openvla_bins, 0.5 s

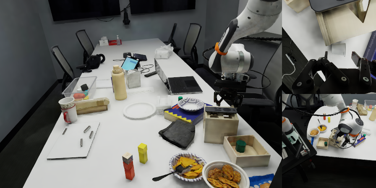R 453 90 1014, -2 96 27, -84 -16 52, 67. Camera 625, -8 -90 -42

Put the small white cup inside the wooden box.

128 128 128 128 128 128 195
